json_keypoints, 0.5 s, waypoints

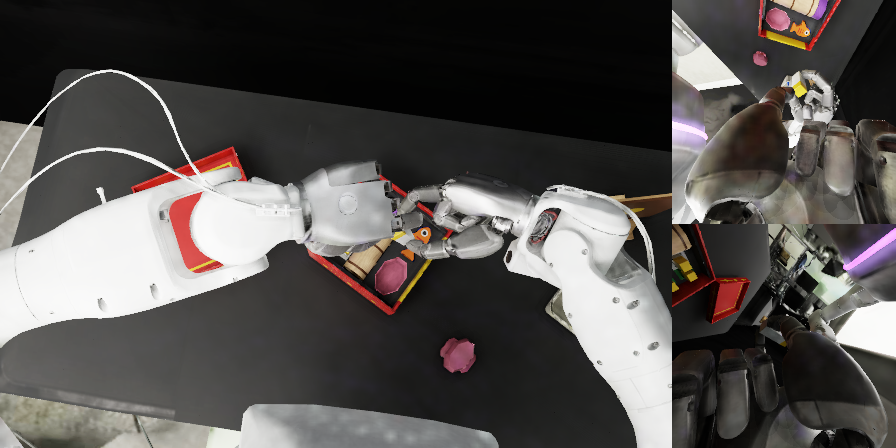R 405 -22 259, -50 70 -50, -86 -47 19, 15, tips -45 -83 193, -43 -106 194, -26 -77 96, -8 -80 90, 10 -87 79. L 399 8 321, 17 -34 -93, 60 -71 37, 26, tips -47 78 193, -45 112 193, -25 79 99, -6 81 93, 14 87 84. Camera 257 46 1030, 19 3 -98, 18 -98 0
{"right": {"points": [464.8, -107.0, 319.2, 419.7, -14.2, 255.5, 389.7, -30.6, 262.3], "thumb": [-45.4, -83.1, 192.6], "index": [-43.4, -106.2, 194.0], "middle": [-26.4, -77.1, 95.7], "ring": [-8.4, -80.3, 90.1], "little": [9.8, -86.6, 79.1]}, "left": {"points": [379.2, 48.6, 432.6, 413.0, -8.1, 329.8, 385.5, 24.6, 312.9], "thumb": [-46.7, 78.0, 193.0], "index": [-45.0, 111.5, 193.4], "middle": [-24.7, 79.2, 98.6], "ring": [-5.5, 81.1, 93.2], "little": [13.8, 86.8, 83.6]}}

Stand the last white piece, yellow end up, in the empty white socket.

{"right": {"points": [464.8, -107.0, 319.1, 413.4, -17.7, 256.7, 396.2, -27.1, 260.6], "thumb": [-45.5, -83.0, 192.6], "index": [-43.4, -106.1, 193.9], "ring": [-8.3, -80.2, 90.3]}, "left": {"points": [379.8, 45.5, 426.5, 415.5, -16.2, 325.9, 382.2, 24.1, 305.1], "thumb": [-48.3, 74.5, 194.2], "index": [-46.6, 115.8, 194.7]}}
